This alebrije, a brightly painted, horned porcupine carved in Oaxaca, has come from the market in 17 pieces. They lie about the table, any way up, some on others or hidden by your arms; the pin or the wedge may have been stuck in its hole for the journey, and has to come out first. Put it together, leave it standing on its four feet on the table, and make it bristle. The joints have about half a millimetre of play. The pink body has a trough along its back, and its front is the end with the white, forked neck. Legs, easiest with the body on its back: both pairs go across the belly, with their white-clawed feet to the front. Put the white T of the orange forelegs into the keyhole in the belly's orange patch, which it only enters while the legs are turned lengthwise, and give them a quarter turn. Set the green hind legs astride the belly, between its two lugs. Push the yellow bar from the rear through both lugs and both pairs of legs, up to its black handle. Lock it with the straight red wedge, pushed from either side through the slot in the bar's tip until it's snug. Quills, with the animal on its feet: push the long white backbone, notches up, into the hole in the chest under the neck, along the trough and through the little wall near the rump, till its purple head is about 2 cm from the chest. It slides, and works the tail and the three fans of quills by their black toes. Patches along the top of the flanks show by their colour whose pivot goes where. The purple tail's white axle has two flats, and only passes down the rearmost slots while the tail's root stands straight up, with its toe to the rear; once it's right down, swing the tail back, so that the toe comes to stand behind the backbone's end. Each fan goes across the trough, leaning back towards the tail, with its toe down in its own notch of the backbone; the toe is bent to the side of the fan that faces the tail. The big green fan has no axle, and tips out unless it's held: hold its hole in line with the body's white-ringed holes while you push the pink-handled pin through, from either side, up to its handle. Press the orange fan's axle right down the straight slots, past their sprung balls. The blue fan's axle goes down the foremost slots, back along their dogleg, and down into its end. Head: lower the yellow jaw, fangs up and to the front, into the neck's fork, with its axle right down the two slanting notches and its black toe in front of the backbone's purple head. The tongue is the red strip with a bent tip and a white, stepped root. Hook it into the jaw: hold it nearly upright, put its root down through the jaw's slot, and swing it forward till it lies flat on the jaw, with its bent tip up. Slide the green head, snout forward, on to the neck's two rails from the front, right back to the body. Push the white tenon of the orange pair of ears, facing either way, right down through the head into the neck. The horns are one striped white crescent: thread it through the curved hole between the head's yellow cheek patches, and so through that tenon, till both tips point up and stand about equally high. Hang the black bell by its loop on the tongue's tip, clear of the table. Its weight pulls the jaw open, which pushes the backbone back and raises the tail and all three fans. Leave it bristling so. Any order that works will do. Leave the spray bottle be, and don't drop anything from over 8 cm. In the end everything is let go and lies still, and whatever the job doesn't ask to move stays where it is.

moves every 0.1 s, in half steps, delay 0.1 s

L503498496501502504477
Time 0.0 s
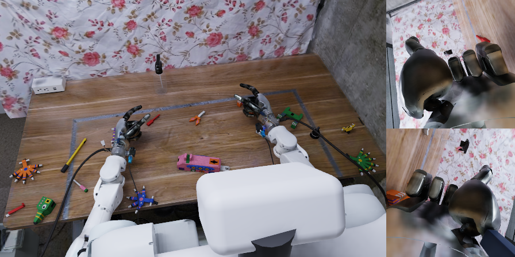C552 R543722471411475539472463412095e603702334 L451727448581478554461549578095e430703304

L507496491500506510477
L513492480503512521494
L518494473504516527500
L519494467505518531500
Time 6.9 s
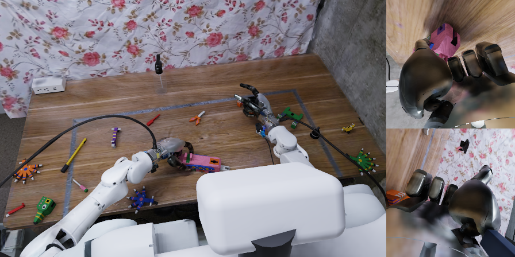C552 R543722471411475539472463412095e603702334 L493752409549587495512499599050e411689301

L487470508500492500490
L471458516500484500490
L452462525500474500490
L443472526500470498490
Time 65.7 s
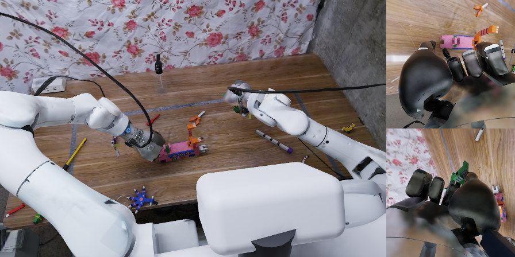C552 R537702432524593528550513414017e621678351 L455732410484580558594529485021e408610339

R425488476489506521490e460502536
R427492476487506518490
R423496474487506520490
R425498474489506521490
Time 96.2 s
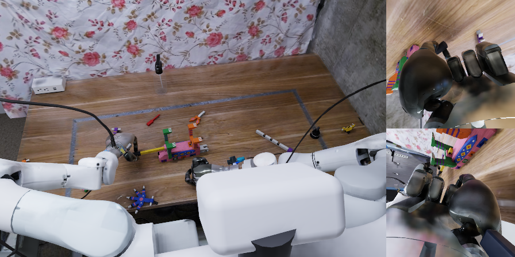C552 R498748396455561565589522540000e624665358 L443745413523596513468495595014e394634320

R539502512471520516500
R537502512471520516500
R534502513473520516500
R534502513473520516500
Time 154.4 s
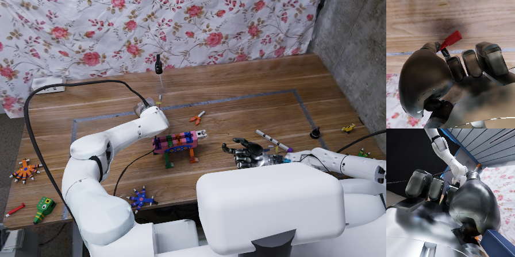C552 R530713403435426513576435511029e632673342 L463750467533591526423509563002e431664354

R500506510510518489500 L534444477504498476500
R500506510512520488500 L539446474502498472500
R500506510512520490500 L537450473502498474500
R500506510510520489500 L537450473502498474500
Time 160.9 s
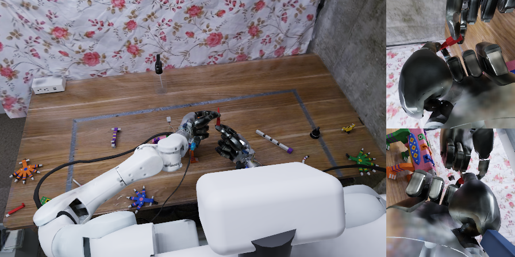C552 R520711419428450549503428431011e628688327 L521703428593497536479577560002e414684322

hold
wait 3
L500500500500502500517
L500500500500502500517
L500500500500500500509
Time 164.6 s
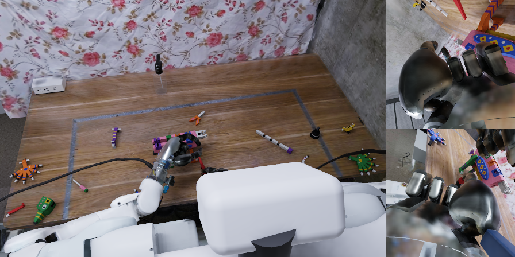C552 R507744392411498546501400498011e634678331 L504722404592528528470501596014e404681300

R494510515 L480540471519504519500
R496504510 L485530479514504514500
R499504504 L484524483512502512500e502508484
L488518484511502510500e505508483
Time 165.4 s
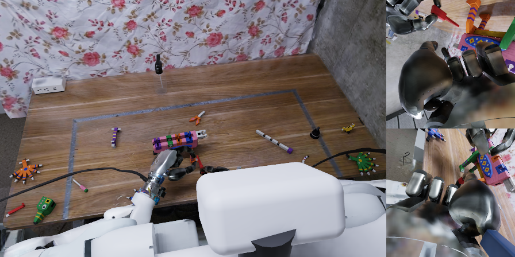C552 R506746395411499546501400500011e632680333 L499729397587538531477475594014e405683296

L494514489507502507500
L495512491505502505500e504508484
L497508495e504508486
L496506497
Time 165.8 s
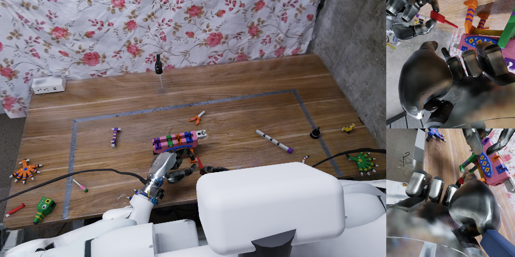C552 R506746395411499546501400500011e632680333 L498731395586539532480469593014e405683295

L498506498
hold
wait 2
R497500506498498500493
R494500511496496497493
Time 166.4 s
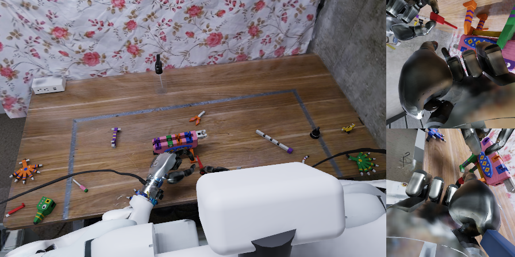C552 R506747395411500545501400501011e632680333 L498731395586539532479470593014e405684294

R493498521496496497493
R491496529498496498493
R493496533
R495496532
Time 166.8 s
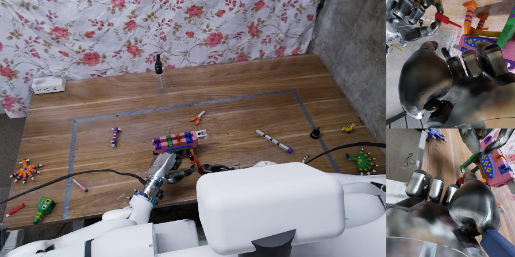C552 R504747397409502542499400504011e630680336 L498731395586540532480470593014e405684294

R497498522
R497498518
R497498518
R499498520
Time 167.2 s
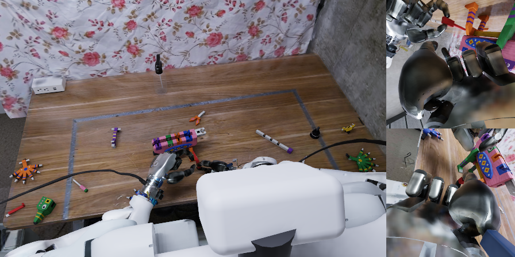C552 R503747401409502542499400503011e628681338 L498731395586540532480470593014e405684294

R499498518
R499498518
R499500518
R500500514
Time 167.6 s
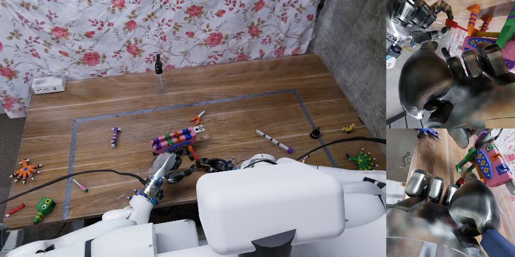C552 R502747403409502542499400503011e627681340 L498731395586540532480470593014e405684294

R503500509
R503500505
R503498505
R503498505
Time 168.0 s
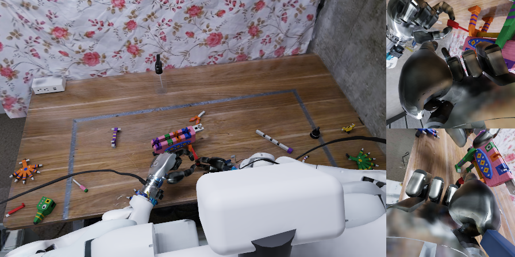C552 R502747404409502542499400503011e627681340 L498731395586540532480470593014e405684294

R503500505
R503498505
R503498505
R501498504
R503498505
R503498505
R503498505
R503498505
R503498505
R502500502
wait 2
R502500498
R503500492
R508500489500496500493
R512500488500492500493
R517500495500488502493
R518498501500484502493
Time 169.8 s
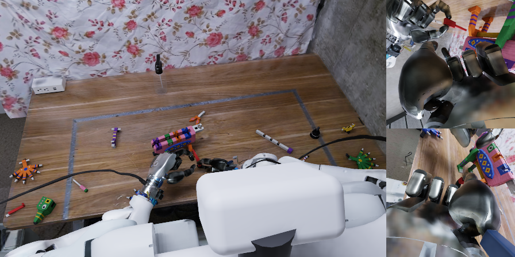C552 R503747402408502538499400503011e628680340 L498731395586540532480470593014e405684294

R516500504500490500493
R513500506502492500493
R512500500500488502493
R516502502500488500493
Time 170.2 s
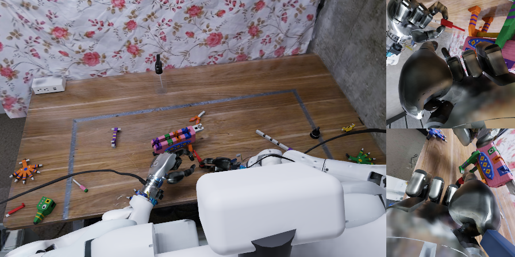C552 R506746402405501530500400503011e630676341 L498731395586540532480470593014e405684294

R514500504500490500493
R510500500500490500493
R508500501
R504502501
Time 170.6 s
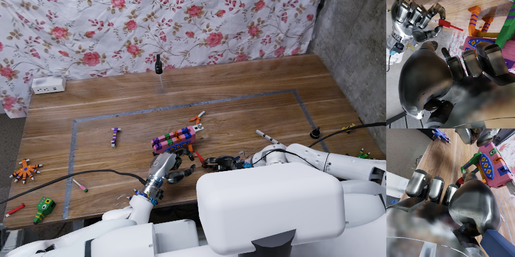C552 R508746402403501524500400503011e631674342 L498731395586540532480470593014e405684294

hold
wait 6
R497500506
R494500511500502500493
R489498519
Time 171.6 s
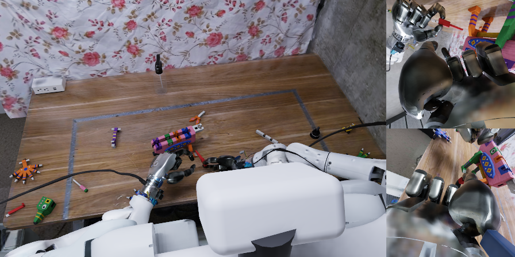C552 R508747403403501523500400503011e631674343 L498731395586540532480470593014e405684294

R486498522
R486498526
R486498524
R490498515
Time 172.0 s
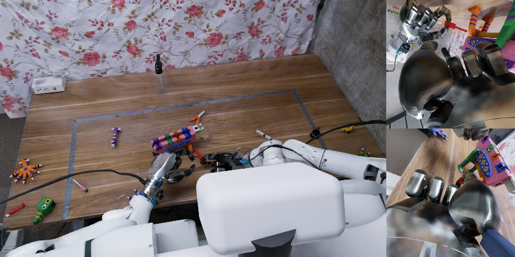C552 R506747407403501524500400503011e628676345 L498731395586540532480470593014e405684294

R492498513
R492500511
R490500515
R492500511
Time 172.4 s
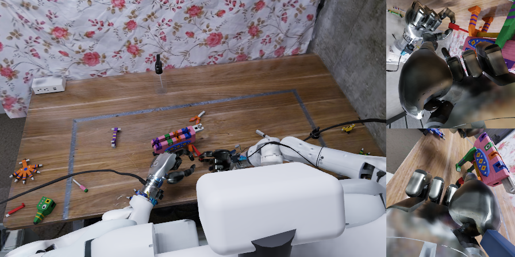C552 R505747410403501524500400503011e626677346 L498731395586540532480470593014e405684294

R492498511
R492498513
R493498509
R497498504
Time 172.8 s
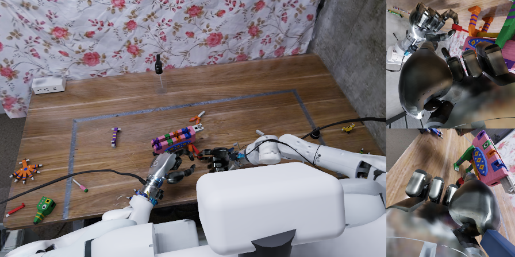C552 R503747412403501524500400503011e625677348 L498731395586540532480470593014e405684294

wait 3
R498500500
R498500500500496502493
R495500503
R495500509
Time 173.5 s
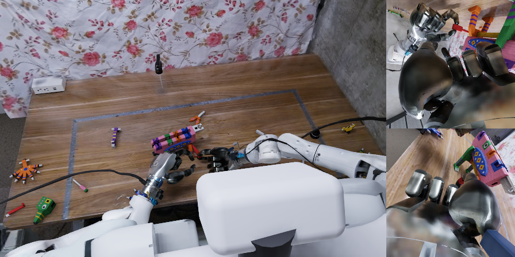C552 R503747412403500523501400503011e624677348 L498731395586540532480470593014e405684294

R490498511
R492498511
R492498511
R492500511
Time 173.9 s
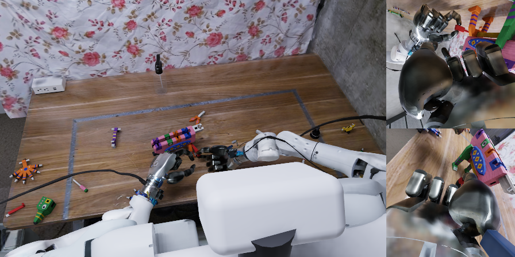C552 R502747414403500522501400503011e623678350 L498731395586540532480470593014e405684294

R490500511
R490498513
R493498509
R493498509
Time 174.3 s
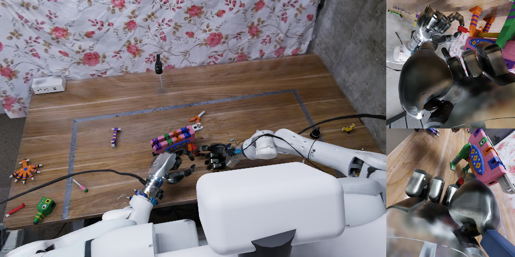C552 R501747416403500522501400503011e621678351 L498731395586540532480470593014e405684294

R492500511
R493500509
R493498509
R493500509
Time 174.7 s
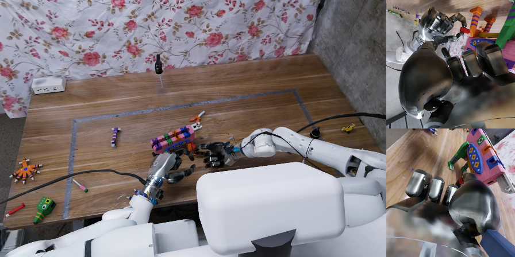C552 R500747418403500522501400503011e620679352 L498731395586540532480470593014e405684294

R495500509
R495500507
R495500503
hold
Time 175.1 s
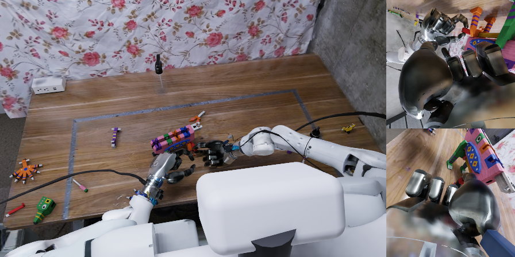C552 R499747420403500522501400503011e618679353 L498731395586540532480470593014e405684294

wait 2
R498500502
R497500504
R497500506502500498493
R497500506
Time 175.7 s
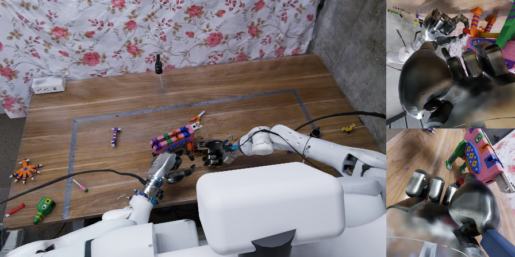C552 R499747420403500522501400503011e618679354 L498731395586540532480470593014e405684294

R497498508500502498493
R496498510
R496498510502502498493
R499500508
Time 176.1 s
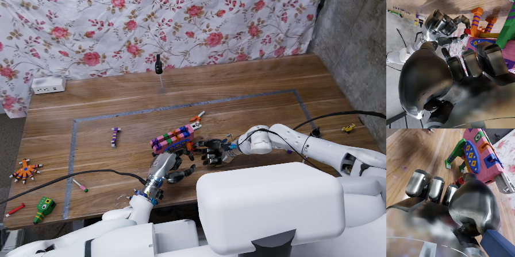C552 R498747421403501523499400502011e617679354 L498731395586540532480470593014e405684294

R499500504
hold
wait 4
R502500502500500500532
R502500502500500500532
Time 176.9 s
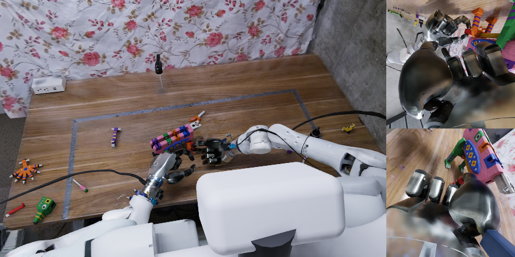C552 R498747422403501523499400502014e617679355 L498731395586540532480470593014e405684294

R500498502500500500521
hold
hold
hold
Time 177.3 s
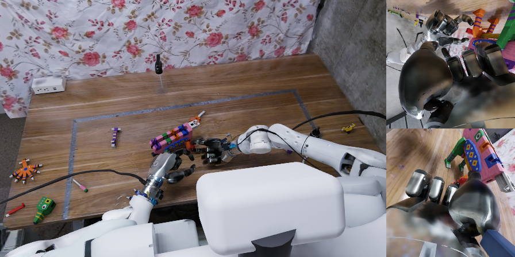C552 R498747422403501523499400502036e617679355 L498731395586540532480470593014e405684294

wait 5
L497498504495496503540
L495494507493494507540
L489486517487492516527
L484484524482488522512
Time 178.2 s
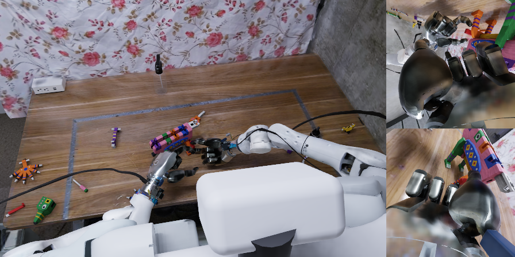C552 R498747422403501523499400502036e617679355 L498732396584544532478473594054e404682294

L482474527482486526505
L481472529482486527500
L481468531482486527500
L483466534482484526500
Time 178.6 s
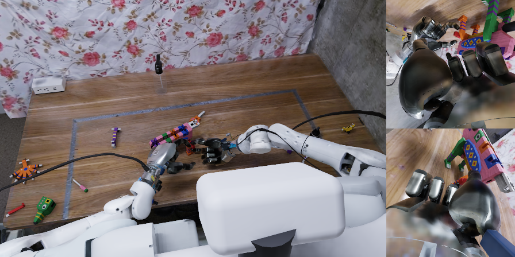C552 R498747422403501523499400502036e617679355 L494730401570564532472484595061e400675294

L484464536484484526500e506508525
L488462537484486526500e516520541
L491462535482486524500
L492460537482486522500
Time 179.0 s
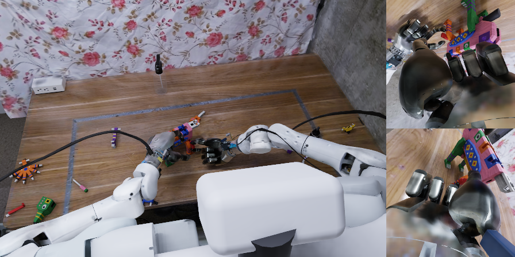C552 R498747422403501523499400502036e617679355 L489727407552581527464492593061e401676301

L494460540484486522500
L498460538487488520500
L505462531492492515500
L503464531496494512500
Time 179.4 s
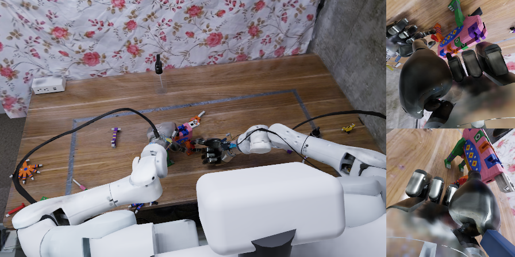C552 R498747422403501523499400502036e617679355 L486724412536591519456499590061e407678317

L498474526496494512500
L498490516492494511500
L502506502487494508500
L504510501489496504500
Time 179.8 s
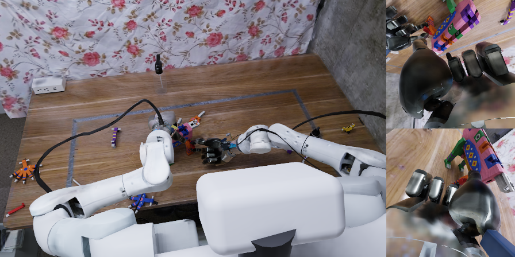C552 R498747422403501523499400502036e617679355 L484719416527595517452497588061e413680325

L501498508493496505500
L496494512493494509500
L500494510495496505500
L503498507
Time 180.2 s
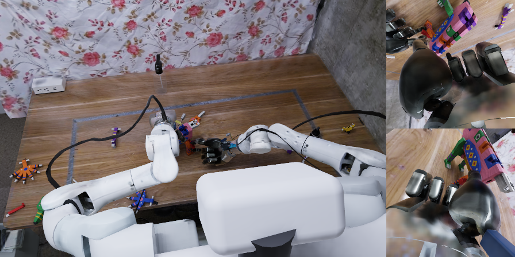C552 R498747422403501523499400502036e617679355 L484719417522597513449500586061e417682329

hold
hold
hold
L496506512
L491514521502496500500
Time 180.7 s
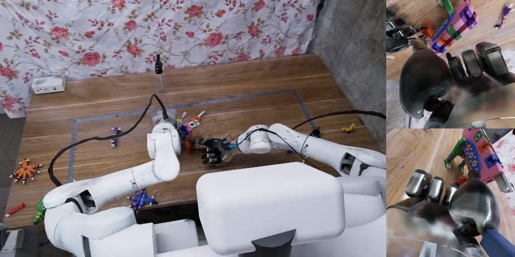C552 R498747422403501523499400502036e617679355 L484719418521597512449500586061e418682330

L487528530
L491538531498494500500e532546477
L492536527498494500500e536550475
L501530508
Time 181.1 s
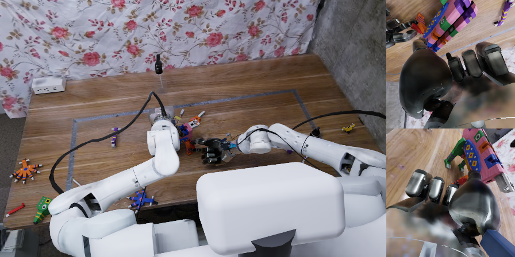C552 R498747422403501523499400502036e617679355 L481722425520597515446498584061e421686328

L504530501
L503524507e523530479
L503524505e528534476
L506526499
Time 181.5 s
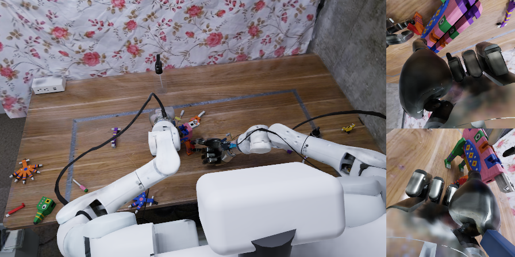C552 R498747422403501523499400502036e617679355 L481727427520597515446498584061e425692325

L507522497
L504516501
L504514503e523522483
L504516501e525526482
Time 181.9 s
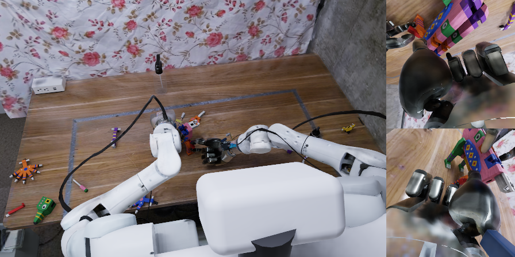C552 R498747422403501523499400502036e617679355 L482730428520597514446499584061e428695322

L507518495
L505514495
L502504500500498500460
L500500500500498500460e509506495
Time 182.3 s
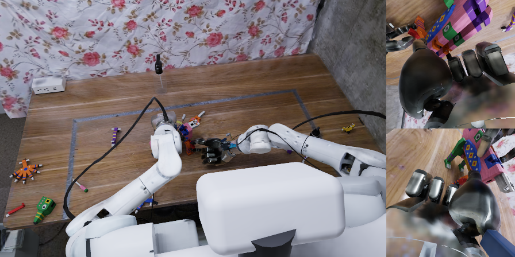C552 R498747422403501523499400502036e617679355 L482732428521597514446500584052e431698320

L500500500500500500461
L502502498500500500462
L502502498500500500461
hold
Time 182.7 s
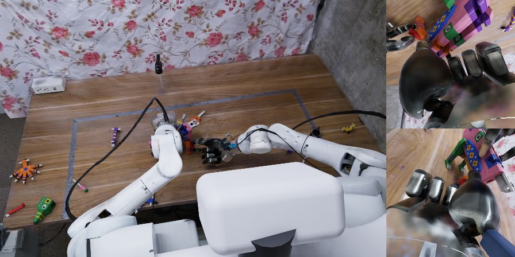C552 R498747422403501523499400502036e617679355 L482732428520597514445500584042e431699320

hold
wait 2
R500502502504498501490
R500504502506496503490
R499506504507494505500
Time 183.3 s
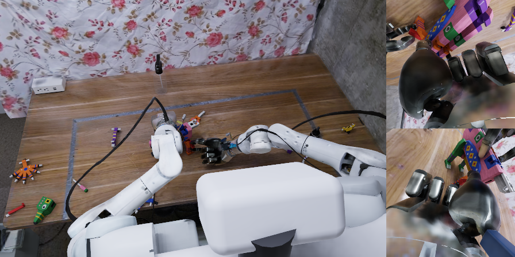C552 R497746423403500522500400500031e617679355 L482732428520597514445499584042e432699320

R499510504509492505500
R499510504509492505500
R499508504508494503500
R500508502504498501473
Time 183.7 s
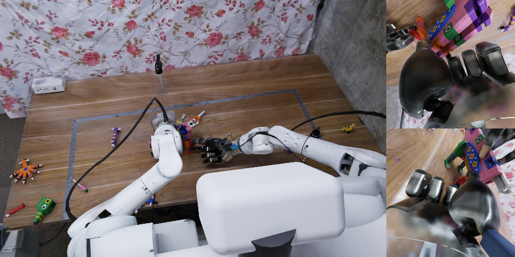C552 R497747423402495517504400494029e616680355 L482732428520597514445499583042e432699320

R500504500500500500473
R500502498500500500493
R500502500500500500493
R500502500500500500493
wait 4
R500500500496500499493
R500498500494500497493
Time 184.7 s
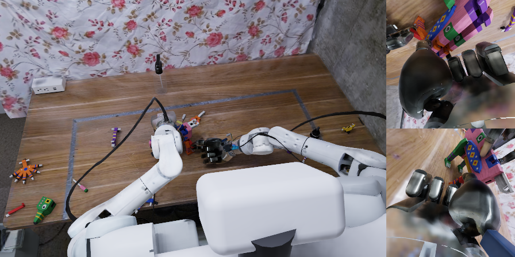C552 R497747424402495516504400493011e616680355 L482732428520597514445499584042e432699320

R500496500493500493493
R498494500489500492493
R498494502491500495493
R497496504494498497493
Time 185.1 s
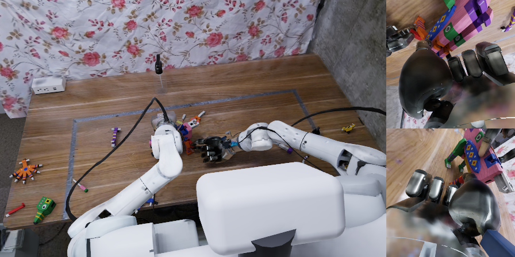C552 R497747424401499517501400499011e615678357 L482732428520597514445499584042e432699320

R497498504
R495500505
R500500500
R500500500
